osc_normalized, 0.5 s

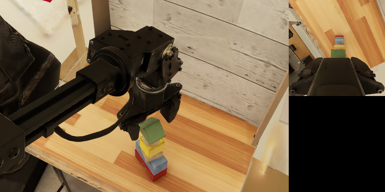R 242 -44 160, -3 1 -100, 84 -53 -3, 50. Camera -12 -155 636, 51 24 -83, 43 -90 0

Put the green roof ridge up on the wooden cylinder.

[0.004, 0.005, 0.195, -0.001, -0.008, 0.000, -1.00]
